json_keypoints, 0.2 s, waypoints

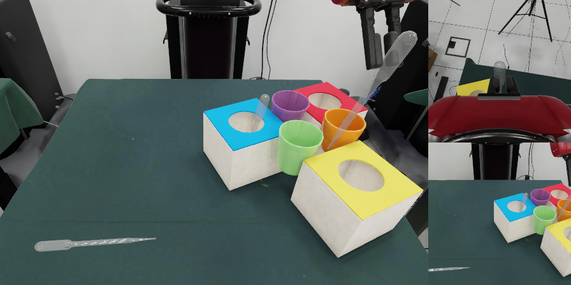R 799 158 337, 63 11 -77, 16 -99 0, 9. Camera 1070 -35 458, -75 5 -66, 4 100 2
{"arm": {"points": [723.0, 145.2, 428.4, 796.8, 172.2, 336.6, 801.4, 143.6, 336.5]}}

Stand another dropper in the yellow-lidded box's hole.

{"arm": {"points": [704.1, 212.2, 396.2, 790.2, 234.0, 314.5, 792.8, 209.0, 314.5]}}
